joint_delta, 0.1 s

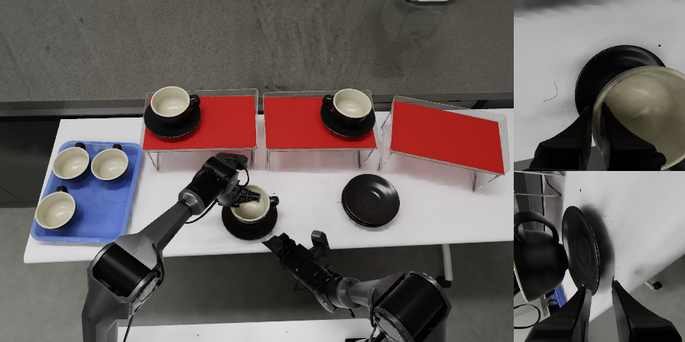R joints 38 97 -16 1 -45 91, 271 -88 46, 68 51 -53, -42 -32 -85, 21. L joints -35 118 -97 0 63 -25, 372 24 102, 17 -9 -98, -19 -98 6, 8. Camera 1 0 936, 48 -5 -88, -4 -100 3

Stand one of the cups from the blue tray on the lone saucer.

R500500500500500500501 L501514532498454501492
